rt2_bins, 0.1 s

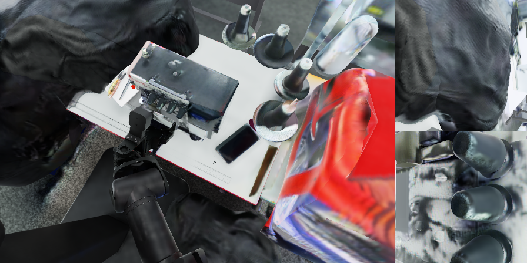R 395 -132 100, 83 -1 -56, -1 -100 0, 77. L 363 334 307, 80 -20 -57, -26 -97 -2, 107. Camera 220 -345 783, 26 13 -96, 44 -90 0

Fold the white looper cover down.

0 122 128 126 128 111 128 107 128 128 128 128 128 128 0
